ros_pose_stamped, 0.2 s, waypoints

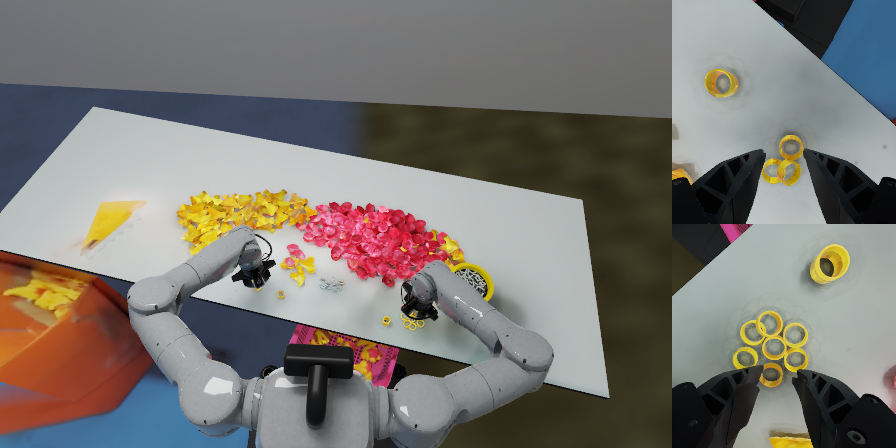R 375 -295 48, 0 1 -100, 77 64 0, 32. L 441 251 47, -4 -2 -100, -48 88 0, 32. Camera -116 -28 1301, 55 1 -84, 6 -100 2
right_pose: {position: {x: 0.3747, y: -0.2945, z: 0.0482}, orientation: {x: -0.427, y: -0.904, z: -0.004, w: 0.003}}
right_gripper: {position: 0.0318}
left_pose: {position: {x: 0.4414, y: 0.2510, z: 0.0468}, orientation: {x: 0.247, y: -0.969, z: 0.004, w: 0.020}}
left_gripper: {position: 0.0317}

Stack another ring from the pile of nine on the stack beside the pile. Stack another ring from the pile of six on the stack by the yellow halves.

right_pose: {position: {x: 0.3779, y: -0.3119, z: 0.0413}, orientation: {x: -0.423, y: -0.906, z: -0.001, w: 0.002}}
right_gripper: {position: 0.0314}
left_pose: {position: {x: 0.4407, y: 0.2614, z: 0.0410}, orientation: {x: 0.256, y: -0.967, z: 0.002, w: 0.001}}
left_gripper: {position: 0.0316}
